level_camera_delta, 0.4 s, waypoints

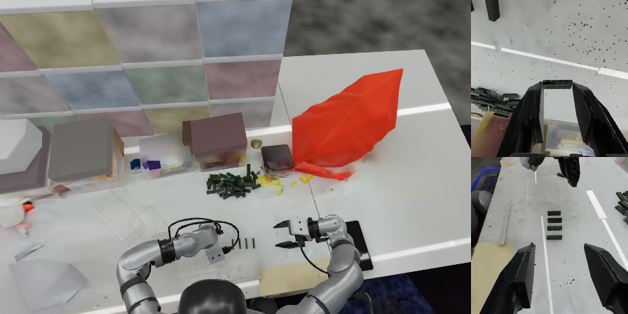R 125 952 200, -88 47 -7, -6 2 100, 49. L -91 997 230, -3 94 33, -94 9 -34, 29. Camera 1046, -1 90 45, 100 1 0

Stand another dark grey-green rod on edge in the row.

R500500501501500500501 L517491486462458448487
